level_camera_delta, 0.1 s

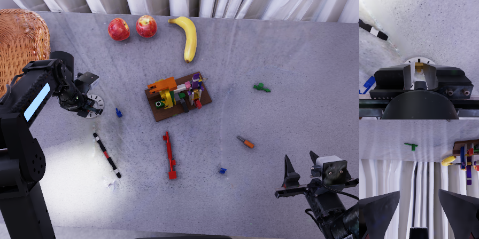R 278 576 109, -11 40 91, -99 0 -12, 57. L -307 749 294, 0 100 0, -91 0 41, 16. Camera 766, 0 94 34, 100 0 0

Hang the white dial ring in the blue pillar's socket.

R492496507498499510499 L502490497498499499484
